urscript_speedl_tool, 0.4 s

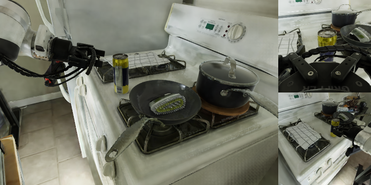R -117 218 565, 97 22 10, 10 4 -99, 89. Camera 351, 2 53 85, 100 -3 0

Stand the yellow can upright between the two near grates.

speedl(in_tool([0.008, 0.000, -0.030, 0.00, 0.00, 0.00]), a=5)
rq_move(0)
